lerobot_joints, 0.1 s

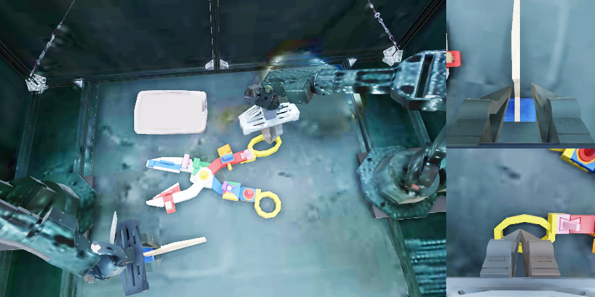R joints -29 18 13 11 69 44, 142 -125 55, -23 -7 -97, -22 98 -2, 0. L joints -34 -8 47 23 38 119, -132 188 70, 5 -34 -94, -99 -16 1, 28. Camera -168 27 795, 37 -3 -93, -9 -100 -1
{"right_j1.pos": -29.2, "right_j2.pos": 17.7, "right_j3.pos": 12.8, "right_j4.pos": 10.7, "right_j5.pos": 69.1, "right_j6.pos": 44.2, "right_grip.pos": 0, "left_j1.pos": -34.4, "left_j2.pos": -8.1, "left_j3.pos": 47.3, "left_j4.pos": 22.5, "left_j5.pos": 37.8, "left_j6.pos": 118.5, "left_grip.pos": 51}

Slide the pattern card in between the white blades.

{"right_j1.pos": -29.0, "right_j2.pos": 17.2, "right_j3.pos": 11.5, "right_j4.pos": 10.8, "right_j5.pos": 69.0, "right_j6.pos": 44.7, "right_grip.pos": 0, "left_j1.pos": -33.8, "left_j2.pos": -7.8, "left_j3.pos": 47.5, "left_j4.pos": 22.6, "left_j5.pos": 37.9, "left_j6.pos": 118.6, "left_grip.pos": 52}
